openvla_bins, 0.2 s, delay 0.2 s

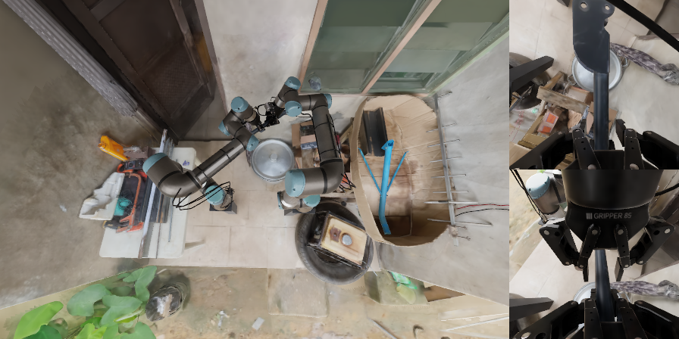R 82 -292 1149, -36 43 83, -39 -87 29, 25. L 45 -275 1152, 40 13 91, -39 -87 29, 50. Camera 1351, -1 -32 -95

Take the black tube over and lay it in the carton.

143 128 125 128 126 123 0 114 128 110 128 128 128 144
